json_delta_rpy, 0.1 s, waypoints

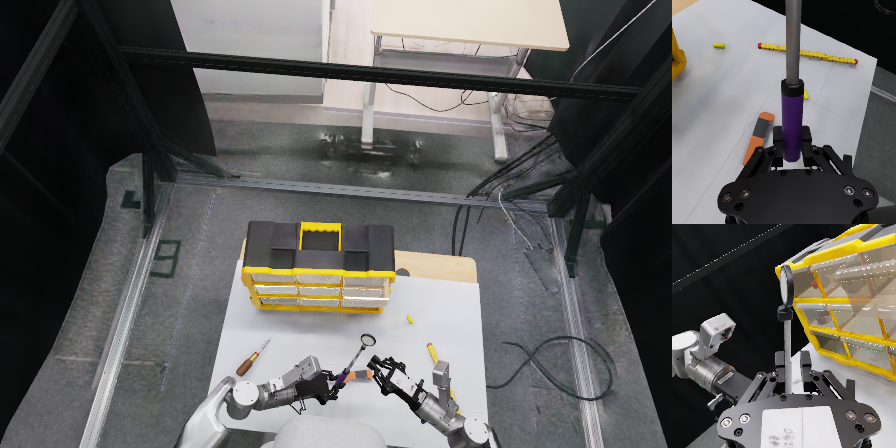R 284 -78 278, 52 85 8, 79 -45 -43, 14. L 254 2 158, 33 -85 -41, -87 -44 21, 16. Camera 56 15 1346, 48 3 -87, 10 -99 2

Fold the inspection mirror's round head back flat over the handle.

{"right": {"position": {"x": 21.7, "y": -23.4, "z": -1.3}, "rotation": {"roll": 3.7, "pitch": 0.4, "yaw": -1.7}, "grip": 0.00}, "left": {"position": {"x": 21.2, "y": 0.0, "z": 8.1}, "rotation": {"roll": 3.7, "pitch": 0.2, "yaw": -3.6}, "grip": 0.00}}
